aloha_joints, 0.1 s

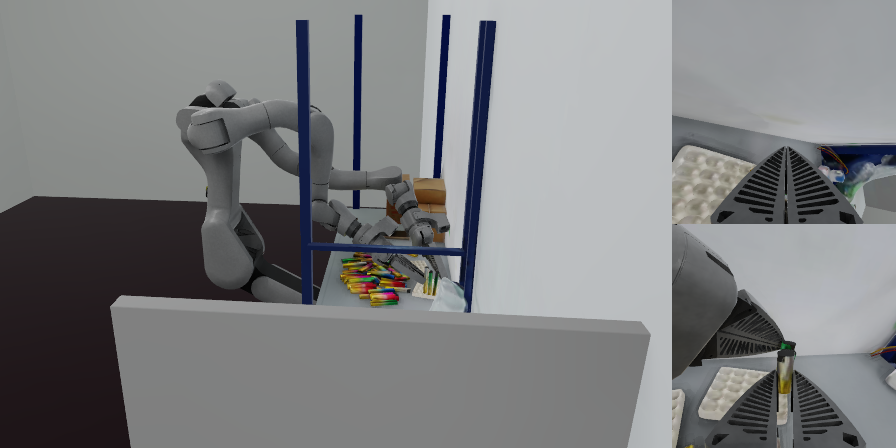R joints 20 25 -165 -106 -170 65 -37, 621 -129 58, 83 -31 -48, -25 -95 18, 18. L joints 43 -8 -3 -51 -56 66 10, 684 -129 73, 39 -75 -53, 1 -57 82, 0. Camera 527 -1767 824, -9 93 -34, 99 10 0
[0.750, -0.136, -0.054, -0.891, -0.984, 1.143, 0.178, 0.00, 0.349, 0.441, -2.874, -1.848, -2.963, 1.136, -0.648, 0.15]

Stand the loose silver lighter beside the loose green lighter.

[0.750, -0.136, -0.054, -0.891, -0.984, 1.143, 0.178, 0.00, 0.350, 0.440, -2.873, -1.850, -2.965, 1.127, -0.644, 0.02]
